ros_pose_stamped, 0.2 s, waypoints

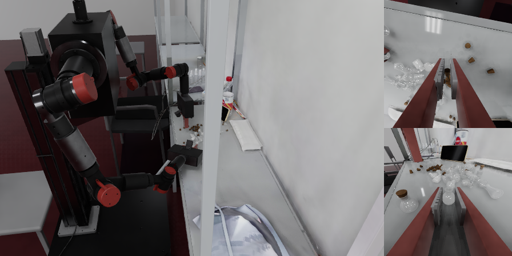R 391 -4 16, 45 85 -27, 88 -47 0, 16. L 373 136 47, 2 -11 -99, -16 98 -11, 7. Camera 218 -1068 844, 13 82 -56, 99 -15 0
right_pose: {position: {x: 0.3906, y: -0.0039, z: 0.0159}, orientation: {x: -0.684, y: -0.410, z: -0.518, w: 0.311}}
right_gripper: {position: 0.0163}
left_pose: {position: {x: 0.3733, y: 0.1365, z: 0.0470}, orientation: {x: -0.082, y: 0.995, z: -0.056, w: 0.003}}
left_gripper: {position: 0.0074}

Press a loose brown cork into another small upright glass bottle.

right_pose: {position: {x: 0.3904, y: -0.0039, z: 0.0157}, orientation: {x: -0.684, y: -0.410, z: -0.518, w: 0.311}}
right_gripper: {position: 0.0083}
left_pose: {position: {x: 0.3733, y: 0.1264, z: 0.0497}, orientation: {x: -0.143, y: 0.984, z: -0.104, w: 0.000}}
left_gripper: {position: 0.0020}
